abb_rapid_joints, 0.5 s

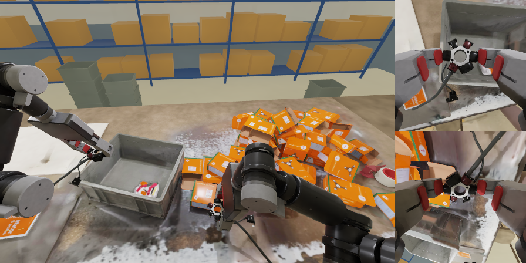R joints -54 110 -157 87 19 -108 -12, 408 -92 94, 19 10 -98, -98 7 -18, 71. L joints -153 -94 97 -70 -7 112 -2, 592 422 238, 35 -7 -93, -20 -98 0, 74. Torso joints 123. Base. Camera 75 -1 768, 78 0 -63, 0 -100 0
T_ROB_R: MoveAbsJ [-54.1,110.0,-157.3,86.9,18.7,-108.3,-12.3], vmax, fine, tool0;
T_ROB_R: g_MoveTo 71.0;
T_ROB_L: MoveAbsJ [-152.9,-93.8,97.2,-69.9,-6.8,111.5,-1.8], vmax, fine, tool0;
T_ROB_L: g_MoveTo 74.0;
Set_torso [123.1];
Set_base [0.0,0.0,0.0];

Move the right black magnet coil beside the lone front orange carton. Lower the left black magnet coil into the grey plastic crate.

T_ROB_R: g_MoveTo 65.7;
T_ROB_L: g_MoveTo 65.9;
Set_base [12.4,-21.7,-1.0];
